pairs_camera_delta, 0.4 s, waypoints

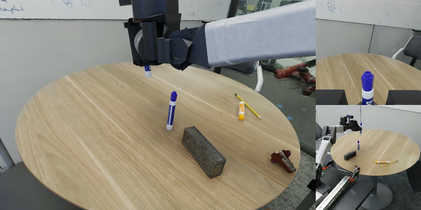R -32 -129 493, -17 -40 90, 98 -17 11, 15. Camera 334, 8 -86 -51

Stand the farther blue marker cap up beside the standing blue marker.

position x=-9 y=+104 z=-9 rotation rx=+7.9 ry=-2.3 rz=+7.6 grip=-15
